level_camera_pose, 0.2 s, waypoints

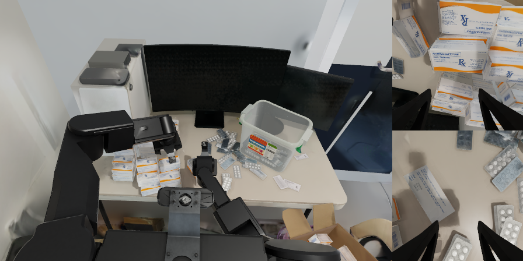R 51 870 667, 6 87 49, 100 -6 -3, 52. L -110 773 696, -2 97 26, -95 6 -30, 64. Camera 945, 1 69 73, 100 -1 0
R513718417506587549600494497052 L473693424498597526405506470064

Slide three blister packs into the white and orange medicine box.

R511710409515586549596500471052 L473693424498597526405506470063
